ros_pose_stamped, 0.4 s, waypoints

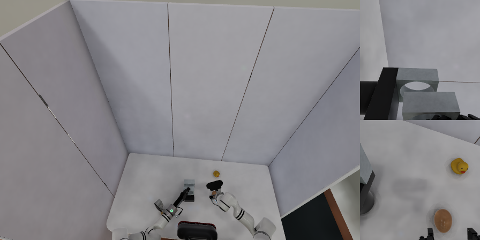R 379 -181 99, 44 -4 -90, 21 -97 15, 55. L 381 9 189, 77 -63 2, 1 5 100, 8. Camera -70 64 1353, 67 0 -74, 1 -100 1
right_pose: {position: {x: 0.3794, y: -0.1808, z: 0.0993}, orientation: {x: 0.967, y: 0.120, z: 0.220, w: 0.050}}
right_gripper: {position: 0.0550}
left_pose: {position: {x: 0.3805, y: 0.0091, z: 0.1886}, orientation: {x: 0.626, y: 0.314, z: 0.291, w: 0.652}}
left_gripper: {position: 0.0079}

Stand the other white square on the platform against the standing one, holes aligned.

right_pose: {position: {x: 0.3762, y: -0.1854, z: 0.0955}, orientation: {x: 0.969, y: 0.104, z: 0.217, w: 0.057}}
right_gripper: {position: 0.0559}
left_pose: {position: {x: 0.3808, y: 0.0000, z: 0.1860}, orientation: {x: 0.634, y: 0.297, z: 0.291, w: 0.651}}
left_gripper: {position: 0.0000}
